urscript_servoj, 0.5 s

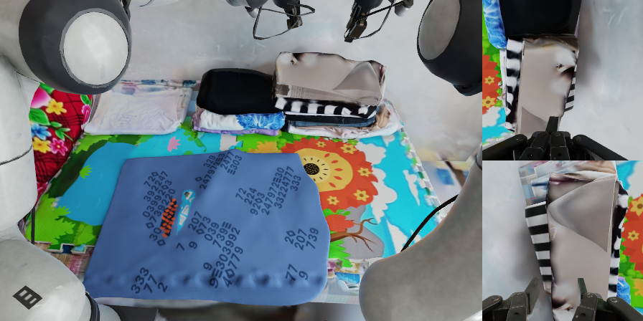R joints -4 21 5 -87 4 129 95, 764 -291 363, 35 8 -93, -93 14 -34, 48. L joints -23 25 -10 -84 3 147 -122, 711 -129 410, 52 -35 -78, 85 9 52, 0. Camera -141 -28 772, 68 4 -74, 6 -100 1
servoj([-0.0732, 0.3627, 0.0859, -1.5234, 0.0748, 2.2510, 1.6631]) # right
rq_move(115) # right
servoj([-0.4032, 0.4291, -0.1707, -1.4699, 0.0471, 2.5673, -2.1234]) # left
rq_move(255) # left

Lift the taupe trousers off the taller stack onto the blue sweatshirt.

servoj([-0.0198, 0.5888, 0.0714, -1.2388, 0.0168, 2.1592, 1.7296]) # right
rq_move(116) # right
rq_move(254) # left
